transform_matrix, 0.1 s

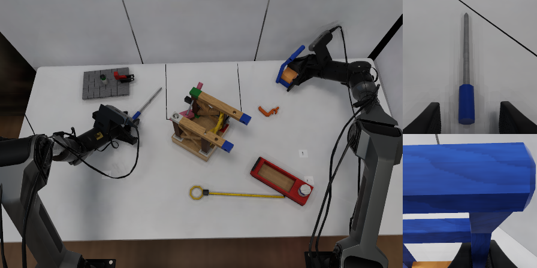R 630 -298 55, 61 61 -50, 71 -71 0, 10. L 456 233 30, 69 -52 -51, -60 -80 0, 41. Camera 1 4 861, 43 1 -90, -3 -100 -2
right matrix: 0.357 0.709 0.608 0.630 0.354 -0.705 0.614 -0.298 0.864 -0.004 -0.503 0.055; gripper: 0.010
left matrix: 0.413 -0.598 0.687 0.456 -0.303 -0.802 -0.515 0.233 0.859 0.005 -0.512 0.030; gripper: 0.041

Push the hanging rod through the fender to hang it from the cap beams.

right gripper: 0.000
left matrix: 0.426 -0.587 0.688 0.466 -0.307 -0.810 -0.501 0.230 0.851 0.002 -0.525 0.020; gripper: 0.043
